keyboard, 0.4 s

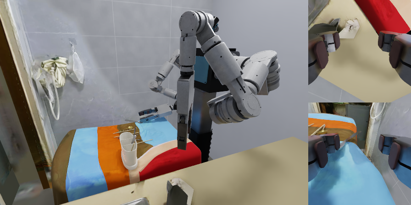R -124 600 1257, -96 23 -16, -18 -5 98, 101. L 132 372 565, 5 100 6, 37 -7 93, 102. Camera 631, 0 34 94, 100 0 0

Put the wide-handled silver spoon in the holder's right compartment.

R> d7 r18 w7 k1 j1 x1 L> x1
